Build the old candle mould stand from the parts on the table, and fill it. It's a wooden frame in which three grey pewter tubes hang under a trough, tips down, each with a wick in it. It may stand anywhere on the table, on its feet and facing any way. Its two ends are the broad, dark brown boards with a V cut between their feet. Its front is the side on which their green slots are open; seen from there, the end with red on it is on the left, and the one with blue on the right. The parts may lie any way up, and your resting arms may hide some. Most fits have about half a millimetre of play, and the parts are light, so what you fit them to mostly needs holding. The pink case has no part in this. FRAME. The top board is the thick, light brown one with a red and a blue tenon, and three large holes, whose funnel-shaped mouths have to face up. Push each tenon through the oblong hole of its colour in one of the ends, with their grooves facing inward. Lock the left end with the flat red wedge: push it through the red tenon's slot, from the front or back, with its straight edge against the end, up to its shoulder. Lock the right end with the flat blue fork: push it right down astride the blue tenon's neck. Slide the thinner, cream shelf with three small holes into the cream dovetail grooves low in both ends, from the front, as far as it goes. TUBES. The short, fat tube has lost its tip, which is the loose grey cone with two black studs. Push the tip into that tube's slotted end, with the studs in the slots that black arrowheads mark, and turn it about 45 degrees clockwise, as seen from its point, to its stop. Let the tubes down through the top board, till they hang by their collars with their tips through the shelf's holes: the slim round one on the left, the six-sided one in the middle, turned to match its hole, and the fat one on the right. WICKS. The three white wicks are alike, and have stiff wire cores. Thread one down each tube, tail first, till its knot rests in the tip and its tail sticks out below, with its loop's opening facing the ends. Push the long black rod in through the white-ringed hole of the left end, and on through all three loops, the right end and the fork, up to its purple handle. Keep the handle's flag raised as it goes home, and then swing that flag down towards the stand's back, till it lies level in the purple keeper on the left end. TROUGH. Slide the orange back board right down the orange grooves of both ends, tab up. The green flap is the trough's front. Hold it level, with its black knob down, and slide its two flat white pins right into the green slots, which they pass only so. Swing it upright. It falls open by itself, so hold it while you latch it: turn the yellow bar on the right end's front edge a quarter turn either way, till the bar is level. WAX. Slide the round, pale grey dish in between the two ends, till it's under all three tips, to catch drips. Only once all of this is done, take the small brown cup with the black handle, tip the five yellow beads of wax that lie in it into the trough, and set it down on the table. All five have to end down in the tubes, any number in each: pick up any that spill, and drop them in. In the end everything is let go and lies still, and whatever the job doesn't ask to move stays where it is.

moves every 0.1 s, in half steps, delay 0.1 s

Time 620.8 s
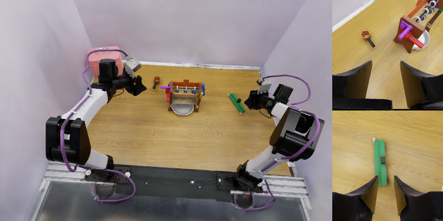C557 R613692391477554581596499527033 L469662393571539559564500423058

R480516505506486506500
R480518503506486506500
R480516501504486506500
R478512498504486506500
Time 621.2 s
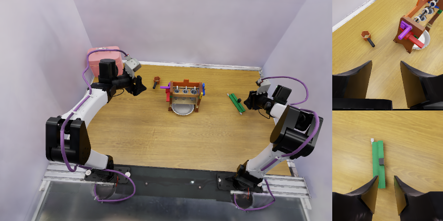C557 R613694392477553582596498528033 L469662393571539559564500423058

R478508496504486506500
R477504494504488506500
R477504494502488506500
R477506494502488506500
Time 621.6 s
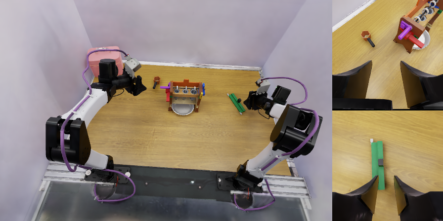C557 R614695393477552582596498528033 L469662393571539559564500423058

R477506494502488506500
R479506493500488506500
R484504495500490504500
R490500497500494504500
